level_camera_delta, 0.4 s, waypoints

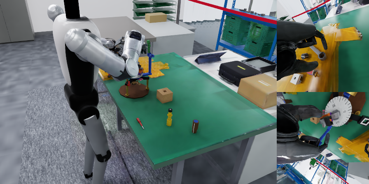R -19 531 1331, 1 100 1, 40 -1 92, 55, tips 82 124 75, 41 144 147, 26 99 68, 2 107 72, -20 113 68. L -77 695 1600, 12 97 -22, -99 11 -7, 47, tips 55 -119 99, 5 -140 151, -8 -97 68, -29 -99 69, -49 -97 67. Camera 768, 0 51 86, 100 0 0

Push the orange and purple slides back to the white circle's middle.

R525502473521502545505t500500500i500500500m500500500r500500500 L484483446454481490505t500500500i500500500l500500500
